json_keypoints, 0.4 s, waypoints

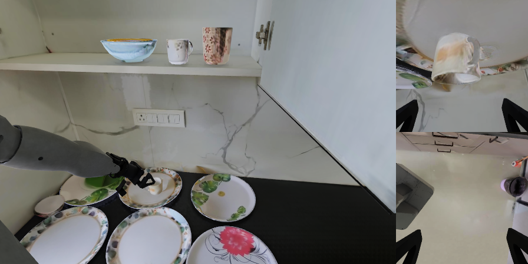R 347 -240 487, 27 -1 -96, 62 -77 18, 89. L 429 732 112, 68 0 -73, 1 100 1, 89. Base. Head 45 28. Camera 94 77 715, 63 62 -46, 70 -71 0
{"right": {"points": [314.2, -238.3, 602.9, 313.1, -197.9, 477.3, 380.4, -281.7, 497.4]}, "left": {"points": [347.2, 732.5, 200.6, 429.2, 786.8, 112.8, 428.0, 677.7, 112.0]}, "base": [0.0, 0.0, 0.000], "head": [0.782, 0.483]}

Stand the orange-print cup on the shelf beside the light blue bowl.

{"right": {"points": [314.3, -238.3, 602.7, 313.2, -197.9, 477.2, 380.4, -281.7, 497.2]}, "left": {"points": [379.6, 725.7, 147.4, 462.0, 778.6, 58.9, 459.8, 668.7, 59.4]}, "base": [-0.1, 0.0, 0.000], "head": [0.781, 0.483]}
